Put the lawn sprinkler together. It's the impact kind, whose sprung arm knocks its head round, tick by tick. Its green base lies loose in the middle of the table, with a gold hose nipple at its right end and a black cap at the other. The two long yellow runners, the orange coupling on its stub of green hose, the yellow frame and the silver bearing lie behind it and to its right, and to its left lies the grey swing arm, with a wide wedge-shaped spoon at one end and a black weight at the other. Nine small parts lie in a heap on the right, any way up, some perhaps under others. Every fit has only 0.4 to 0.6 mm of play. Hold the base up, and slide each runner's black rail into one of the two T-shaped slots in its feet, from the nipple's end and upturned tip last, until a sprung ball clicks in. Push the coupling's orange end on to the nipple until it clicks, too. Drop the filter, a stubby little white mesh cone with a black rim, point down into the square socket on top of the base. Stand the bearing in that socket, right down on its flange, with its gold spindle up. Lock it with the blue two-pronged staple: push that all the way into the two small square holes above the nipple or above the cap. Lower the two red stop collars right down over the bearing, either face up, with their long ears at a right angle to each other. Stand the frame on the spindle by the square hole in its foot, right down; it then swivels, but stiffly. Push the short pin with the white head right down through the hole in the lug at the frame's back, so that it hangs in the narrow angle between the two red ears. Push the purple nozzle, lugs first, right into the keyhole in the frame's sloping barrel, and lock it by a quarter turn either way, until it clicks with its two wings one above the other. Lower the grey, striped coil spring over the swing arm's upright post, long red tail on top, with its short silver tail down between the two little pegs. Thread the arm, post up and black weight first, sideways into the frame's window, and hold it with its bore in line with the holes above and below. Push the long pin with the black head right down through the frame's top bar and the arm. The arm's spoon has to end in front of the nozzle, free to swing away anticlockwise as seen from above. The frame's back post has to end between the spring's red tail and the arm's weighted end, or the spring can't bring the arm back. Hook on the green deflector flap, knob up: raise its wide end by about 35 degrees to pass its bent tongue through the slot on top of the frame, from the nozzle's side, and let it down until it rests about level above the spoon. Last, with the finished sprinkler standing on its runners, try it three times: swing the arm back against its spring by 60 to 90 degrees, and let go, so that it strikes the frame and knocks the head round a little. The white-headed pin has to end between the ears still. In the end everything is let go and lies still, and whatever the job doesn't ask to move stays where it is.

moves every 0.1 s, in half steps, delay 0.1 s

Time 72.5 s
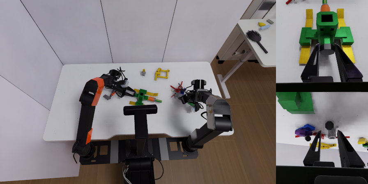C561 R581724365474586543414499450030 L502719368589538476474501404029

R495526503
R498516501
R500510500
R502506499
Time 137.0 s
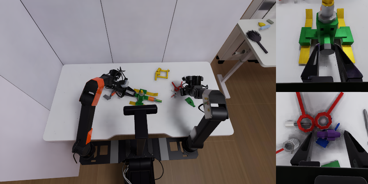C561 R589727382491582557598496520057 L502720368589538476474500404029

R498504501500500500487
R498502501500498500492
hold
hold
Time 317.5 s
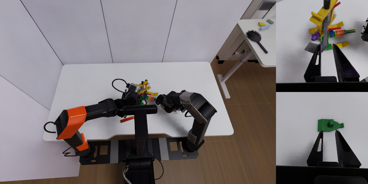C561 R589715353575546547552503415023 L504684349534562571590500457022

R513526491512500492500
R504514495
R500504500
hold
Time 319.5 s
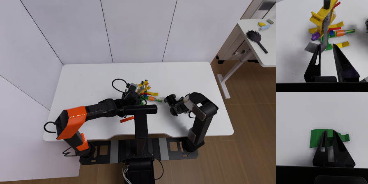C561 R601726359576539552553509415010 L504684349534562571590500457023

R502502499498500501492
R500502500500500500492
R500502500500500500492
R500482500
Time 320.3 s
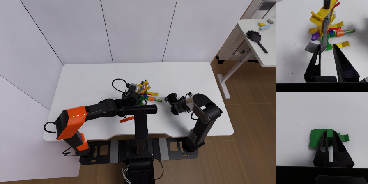C561 R601720358577539551553506415009 L504684349534562571590500457023

R496478506506500504491
R497490504
R498492505
R498494505
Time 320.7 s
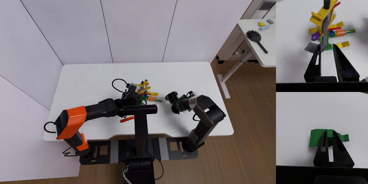C561 R601717358576540551553508415009 L504684349534562571590500457023

R499494503
R499496503
hold
hold
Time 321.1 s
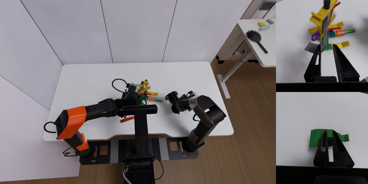C561 R601717358576540551553509415009 L504684349534562571590500457023

hold
R482498482499496503491 L503500510495510503507
R463496463499492507491 L505502518488522508507
R450482438497484508491 L499492532486536507517
R447470419498480510491 L495486539483546506514
R445462432497474513491 L483472542486548498520
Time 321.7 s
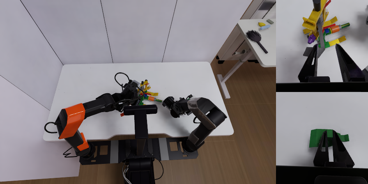C561 R596715349573543553554512417009 L506683350545569556578499438038

R442460453496470513491 L481462541490548494513
R419470499498462523491 L474478541495546487512
R397480532497454529491 L475498540500544482506
R390470545503454532491 L465524538506542477500
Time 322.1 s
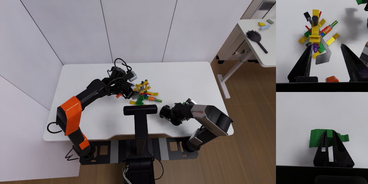C561 R584710343556552564569514429009 L504677355567568531548491413057

R398456541507454530491 L461540533509540473500
R403440534511454526491 L447542527512534471500
R410430530515456524491 L441534521518532469500
R404432518512456523491 L445524515518522473500
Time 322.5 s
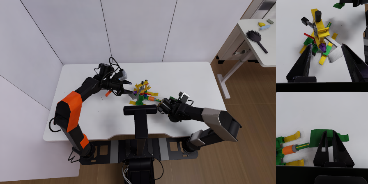C561 R564702352524557579585528454009 L497681359586550512517494402058

R401440508509456522491 L452520511513514478500
R395444497508454520491 L473512505507508487500
R396444490507454519491 L485510506
R397438483509454518491 L495506503
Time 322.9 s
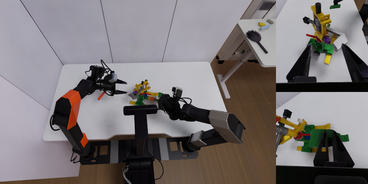C561 R545691353491554584590541483009 L490684360592538507507500400058

R400434480512454519491 L498502501
R406432474514454518491
R409430472514456515491
R404446488513466512491
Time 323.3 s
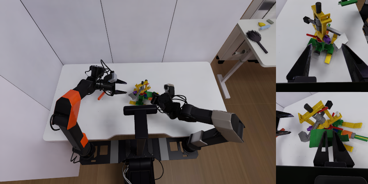C561 R526679350460545580585551514009 L490684361592537507507501400058

R396464504510472511491
R388494522505478506491
R384510532504482503491
R394520539504484500491
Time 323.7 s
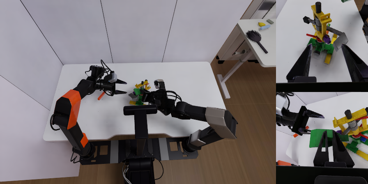C561 R507669351441534573575557534009 L490684361593537506507501400058

R406526539504486498491
R456528534501494497491
R498524526
R513514516
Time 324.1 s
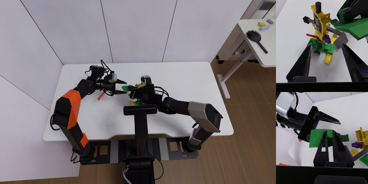C561 R493672357435532569572557541009 L490684361593537506507501400058

R508506507
hold
hold
hold
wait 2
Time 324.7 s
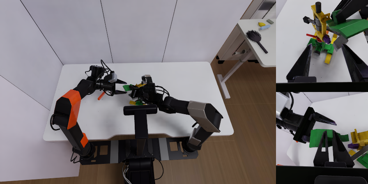C561 R495673358436533569572556540010 L490684361593537506507501400058

hold
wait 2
R504500503
R507498505501498502491
R511498508
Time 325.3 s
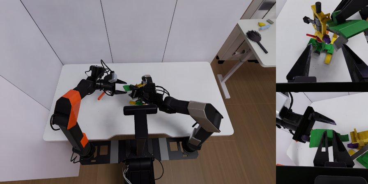C561 R495673358435533569572556541010 L490684361593537506507501400058

R511500508
R510502506
R506504504
R506504504
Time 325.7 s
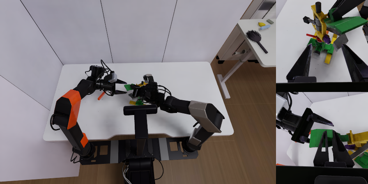C561 R497673359435532569571557541010 L490684361593537506507501400058

R506502504
R509502504
R510502506
R510502506
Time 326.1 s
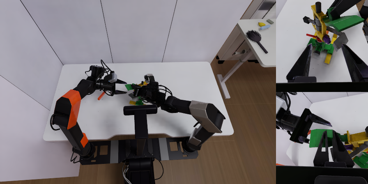C561 R498673360435532569571557541010 L490684361593537506507501400058

R509502504
R506502504
R504502503
hold
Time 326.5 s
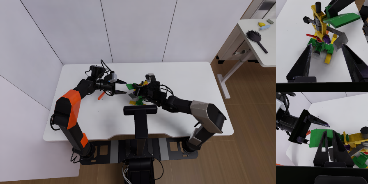C561 R499673361435532569571557541010 L490684361593537506507501400058

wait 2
R497504499504502494505
R495506498507502487500
R491506496510500479500
R490506494513500473500
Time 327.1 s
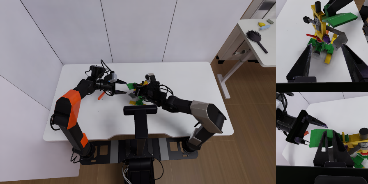C561 R500673361437533571575551543010 L490684361593537506507501400058

R488506495515500472500
R487506496514500475500
R487508496514500475500
R488508495514500475500
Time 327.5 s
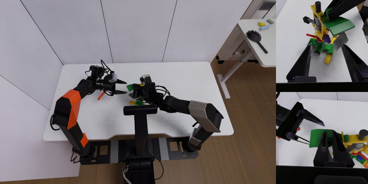C561 R499675361445537574583531546010 L490684361593537506507501400058

R488508495513498473500
R490506494516498474500
R491506496516500474500
R491510496514500475500
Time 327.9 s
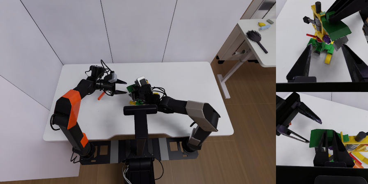C561 R499676361452539578587509549010 L490684361593537506507501400058

R489508497511500478500
R491506496509500482500
R491502496504500491500
R492500497
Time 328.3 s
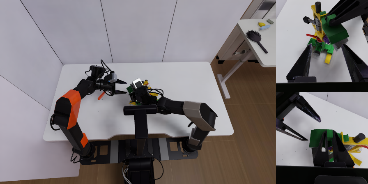C561 R499677360457539581587494549010 L490684361593537506507501400058

R495500498
R495500498
R495500498
R496500497
R496500497
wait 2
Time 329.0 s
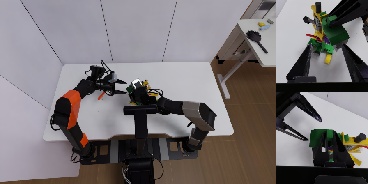C561 R498678360457539581587493549010 L490684361593537506507501400058

hold
hold
R500500500500500500514 L489500483497490508479
R500500500500500500512 L477500469495480516479
R500500500500500500508 L462498448493470522460
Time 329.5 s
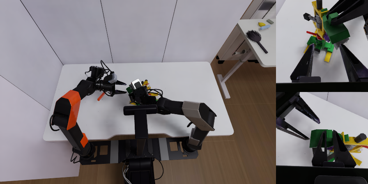C561 R498678360457539581587493549017 L488685360591541510512499401045

L451500440493462526460
R505490488 L474522475492458524473
R511478478 L499538516495456521493
R520470465500498504500 L516544532497464515500
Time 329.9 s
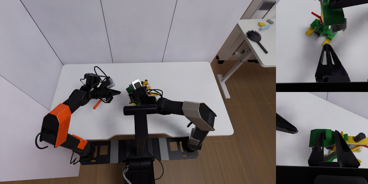C561 R498678359458540582587492549021 L481688355576557533541499409000

R530460458498500510500 L519536524498472510500
R552476466488502524500 L513516512500486504500
R570494478480502540500 L509506500
R587510482475504547500
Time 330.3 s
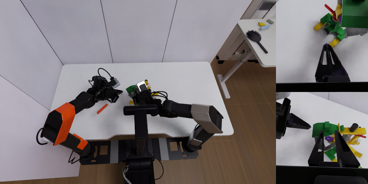C561 R503674352454540579587504549021 L483693360565562544555500417000

R600514485474508549500
R600520476474508549500
R601524469474506549500
R585524468478504540500
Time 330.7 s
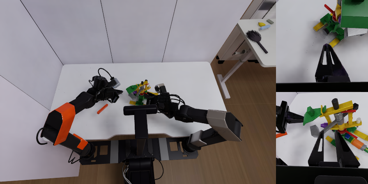C561 R518679348443539572581542541021 L483693360565562544555501417000

R572518474482506531500
R542508485491504518500
R522500495499502507500
R508496498
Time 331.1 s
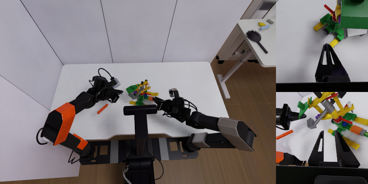C561 R528683344438536570573560534021 L483693360565562544555500417000

R506502499
R504502500
R504502500
hold
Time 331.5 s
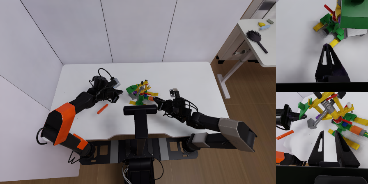C561 R529683344438535570572560534021 L483693360565562544555500417000

hold
hold
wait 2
L514500497502494499500
L529500496502488499500
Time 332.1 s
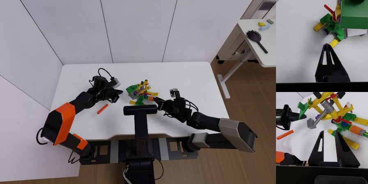C561 R529683344438535570572560534021 L484693360565562545557501418000

L544502484501482497500
L550502479501476497500
L547502460500480500500
L544498446500484500500
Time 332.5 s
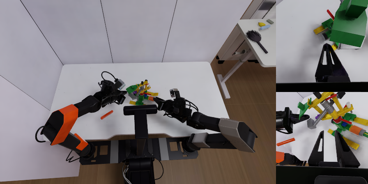C561 R529683344438535570572560534021 L490694358557561556570500428000

L550498440500490500500
L560498438500494500500
L569500447500496500500
L576502455500496500500
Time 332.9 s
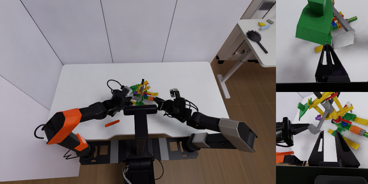C561 R529683344438535570572560534021 L499694349550560562578500437000

L577500470500496500500
L577500479500498500500
L560500490
L544500493500500500500
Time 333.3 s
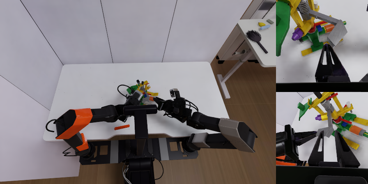C561 R529683344438535570572560534021 L512694344547560564580500440000

L521498480
L509496461500502500500
L477496455500508500500
L448494459500508500500
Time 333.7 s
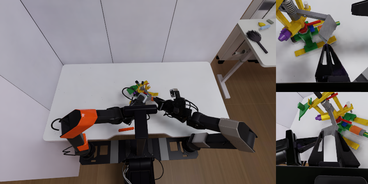C561 R529683344438535570572560534021 L516694340548560564580500440000

L416496489500506500500
L403496516499508498500
L398498546502506499500
L400496560502506499500
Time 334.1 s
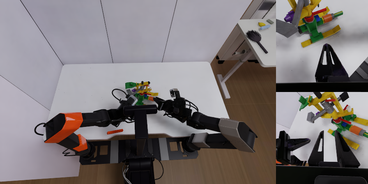C561 R529683344438535570572560534021 L502694338552561560575500434000

L416498572500514500500
L427498582500522500500
L441496591502532499500
L451498597500538500500
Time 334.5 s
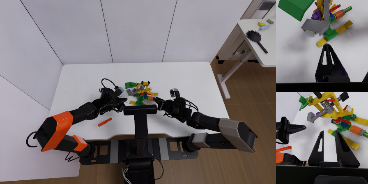C561 R529683344438535570572560534021 L489694349563560549561500421000

L460500588498532501500
L466500574498524501500
L481498541500512500500
L490498521
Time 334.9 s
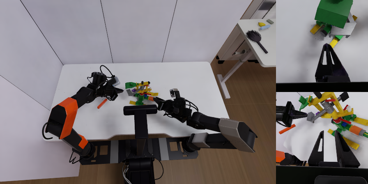C561 R529683344438535570572560534021 L483694363572561533542500409000

L497498504
L498496501
L498496501
L500496500
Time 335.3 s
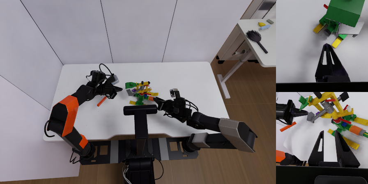C561 R529683344438535570572560534021 L482695364572561533542500409000

hold
hold
L515496503501506502500
L535494507501512502500
L544496507500506500500
